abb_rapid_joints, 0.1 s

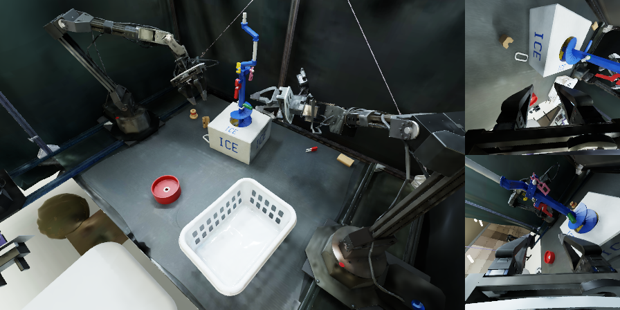R joints -46 -3 36 -75 -57 116, 167 -45 257, -16 98 -12, 49 -3 -87, 60. L joints 46 -24 39 -33 55 -45, 142 190 185, -5 -58 -81, 26 -79 56, 46. Camera -345 -354 654, 54 42 -73, 62 -79 0
T_ROB_R: MoveAbsJ [-45.9,-3.0,35.8,-74.6,-57.1,115.9], vmax, fine, tool0;
T_ROB_R: g_MoveTo 60.0;
T_ROB_L: MoveAbsJ [46.3,-23.6,38.7,-32.7,54.7,-44.9], vmax, fine, tool0;
T_ROB_L: g_MoveTo 45.7;

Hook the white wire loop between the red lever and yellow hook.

T_ROB_R: g_MoveTo 61.2;
T_ROB_L: MoveAbsJ [45.4,-23.2,41.4,-31.5,53.4,-54.7], vmax, fine, tool0;
T_ROB_L: g_MoveTo 46.3;
